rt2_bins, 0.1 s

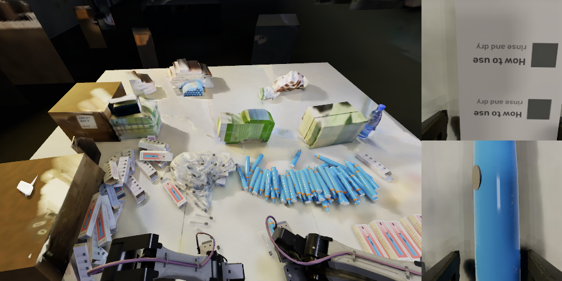R 98 -229 18, 31 6 -95, 18 -98 0, 45. L 38 79 18, 23 5 -97, 19 -98 -1, 65. Camera -98 61 882, 70 -2 -71, -5 -100 -2

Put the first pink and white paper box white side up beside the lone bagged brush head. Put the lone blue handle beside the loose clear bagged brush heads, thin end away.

0 128 128 128 128 128 128 123 128 128 128 128 128 128 69
